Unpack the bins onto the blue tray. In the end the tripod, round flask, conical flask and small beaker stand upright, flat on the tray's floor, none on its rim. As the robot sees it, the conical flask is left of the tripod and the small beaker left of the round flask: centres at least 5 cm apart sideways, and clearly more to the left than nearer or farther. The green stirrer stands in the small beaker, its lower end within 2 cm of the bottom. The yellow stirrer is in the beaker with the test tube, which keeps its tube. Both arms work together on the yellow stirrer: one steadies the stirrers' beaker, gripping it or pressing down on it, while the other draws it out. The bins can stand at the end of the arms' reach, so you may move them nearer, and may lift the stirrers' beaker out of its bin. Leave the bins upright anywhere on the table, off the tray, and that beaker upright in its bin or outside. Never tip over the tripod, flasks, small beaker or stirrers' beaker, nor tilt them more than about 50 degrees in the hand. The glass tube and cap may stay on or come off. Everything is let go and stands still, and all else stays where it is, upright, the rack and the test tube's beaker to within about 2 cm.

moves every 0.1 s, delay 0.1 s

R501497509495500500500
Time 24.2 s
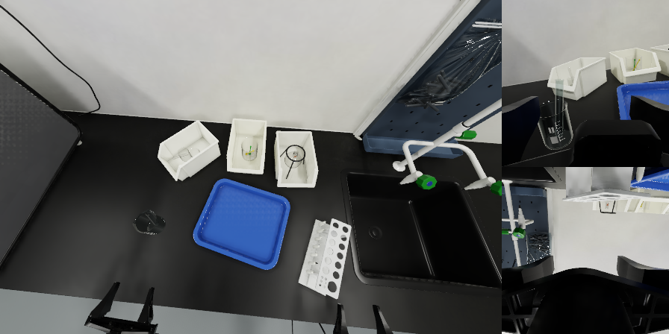C563 R574646222508501600401507508086 L427643237514502599402486514086

R501494518489500500500
R501485528485500501500
R501473534484500500500
R501470538483500500500
R501473539482500500500
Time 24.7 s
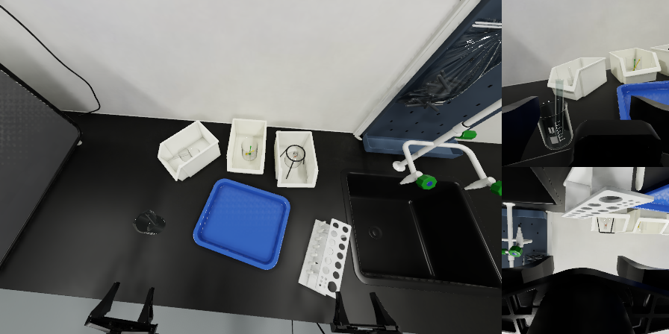C563 R575644232507526596400508506086 L427643237514502599402486514086

R498479541486500500500
R495483542491501500500
R494484540495501500500
R493485541498502500500
R492487542500502500500
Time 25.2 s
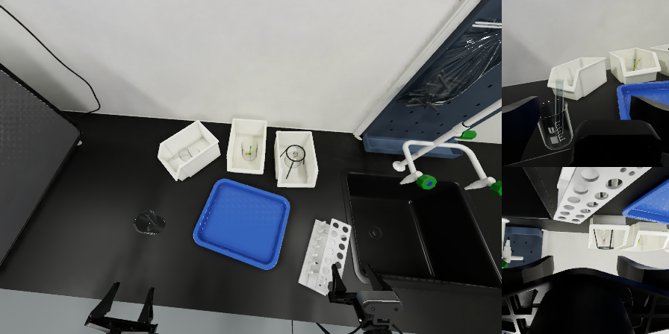C563 R572641249507545589400508504086 L427643237514502599402486514086

R491487543501503500500
R490486544503502500478
R491485544503502500478
R493485542503502500489
R496485542502503499482
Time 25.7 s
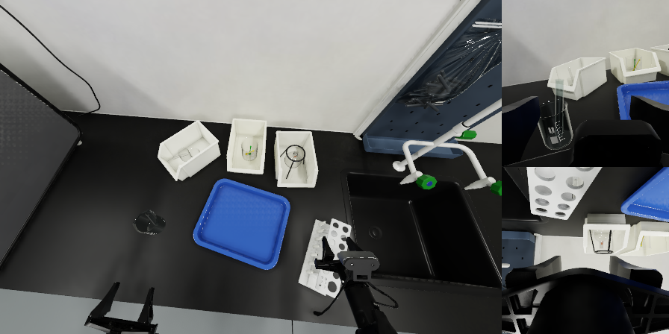C563 R566643267506549587400505504065 L427643237514502599402486514086

R497486542502503499483
R499485541503503499492
R500484541503503499483
R500482542504504499483
R501480541504504498491
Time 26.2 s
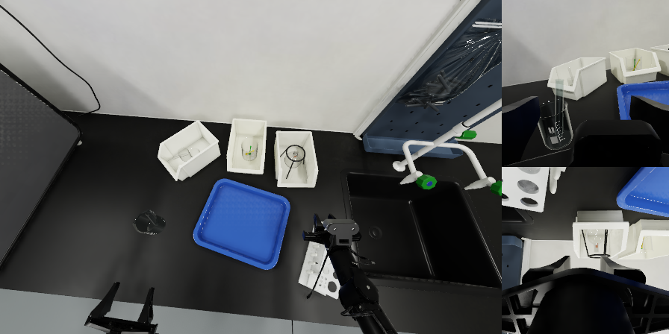C563 R561647285504553585400503503033 L427643237514502599402486514086

R501480540504504499488
R502479540504504499489
R503477539504504499495
R504476539505503499500
R504475539505503500500
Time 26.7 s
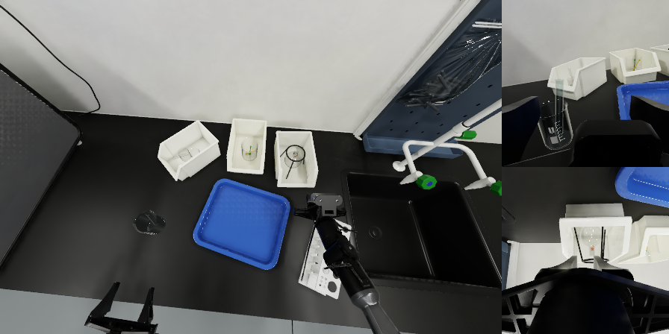C563 R556653303503555583400501503022 L427643237514502599402486514086

R505474538505502500500
R506472539506502501500
R506469537507502501500
R505466533507501501500
R505461525507501501500
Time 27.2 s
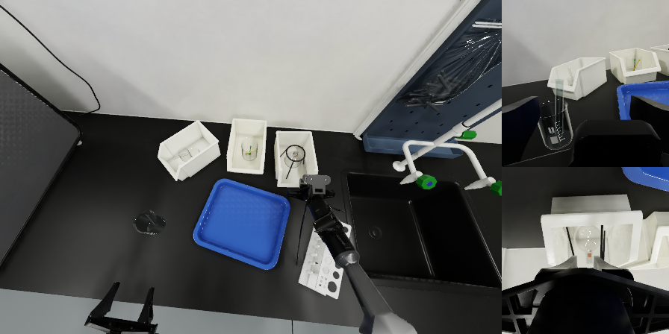C563 R554660320502557582400499503022 L427643237514502599402486514086

R505457520508501501500
R505454517509501501500
R505452516509500501500
R506450513509500501500
R506448511509500501500
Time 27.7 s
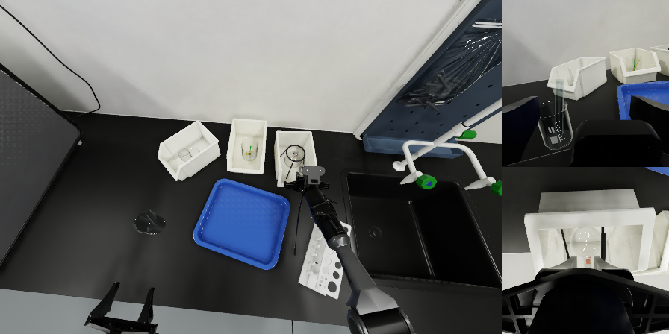C563 R554664328500559581400497502022 L427643237514502599402486514086

R506446509509501500500
R505445509510501500500
R505445508510501501500
R504444509510500501500
R505443506510500501500
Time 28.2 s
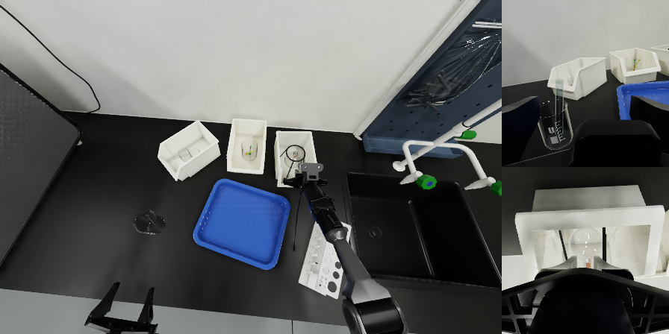C563 R553666331500559581400497502022 L427643237514502599402486514086

R506441503510500501500
R506439501510501500500
R506439501511501500500
R506439501511501500500
R505439501511501500500
